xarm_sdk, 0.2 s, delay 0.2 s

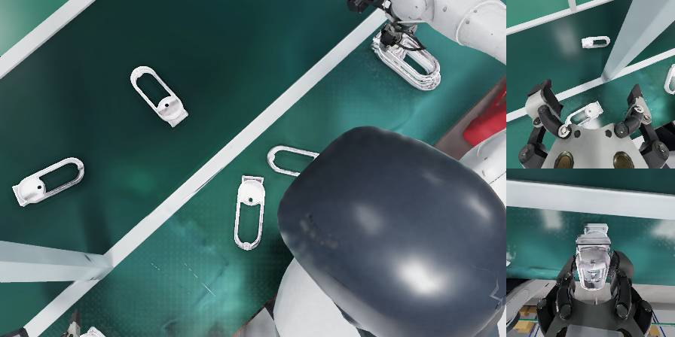R 331 -504 77, 0 0 -100, 9 -100 0, 60. L 355 452 260, 76 -30 -57, -35 -94 2, 121. Camera 153 111 1370, 13 -13 -98, -68 -73 0
right.set_servo_cartesian([330.8, -504.0, 77.0, -179.9, 0.1, 5.1])
right.set_gripper_position(425)
left.set_servo_cartesian([354.6, 452.2, 260.5, 178.2, -55.0, -18.9])
left.set_gripper_position(850)

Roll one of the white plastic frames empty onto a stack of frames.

right.set_servo_cartesian([331.0, -506.1, 76.6, -180.2, 0.1, 5.0])
right.set_gripper_position(347)
